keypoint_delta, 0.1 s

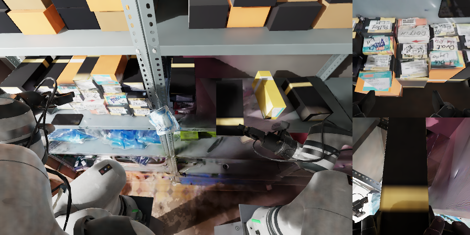R 263 639 392, -86 -3 51, 20 90 40, 67. L -450 432 431, 7 54 84, -100 0 8, 89. Camera 711, -3 81 58, 100 4 0

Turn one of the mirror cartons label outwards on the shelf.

R496487520503530500493444489
